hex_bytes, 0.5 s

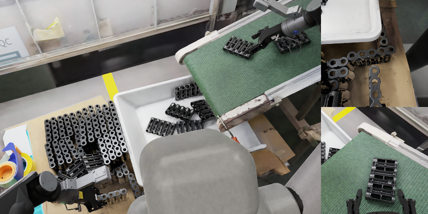R 331 714 775, -51 80 33, 46 -7 88, 70. L -200 983 297, 48 86 15, 29 0 -96, 22. Camera 1037, 0 82 57, 100 0 0

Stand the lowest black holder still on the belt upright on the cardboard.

7EE7EB8277B17F4636000800800800800800800E55
